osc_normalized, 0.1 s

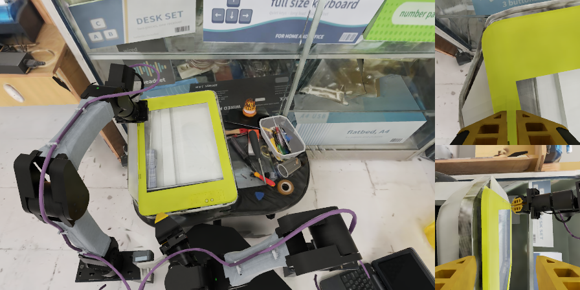R 77 136 184, 87 50 -7, 8 1 100, 42. L 430 237 180, 48 -3 -88, -3 -100 2, 3. Camera -113 -7 852, 53 -1 -85, -4 -100 -1

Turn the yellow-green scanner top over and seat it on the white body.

[-0.020, -0.008, 0.055, 0.009, 0.003, 0.010, -0.29, -0.039, 0.029, 0.089, 0.007, -0.003, -0.006, 0.96]
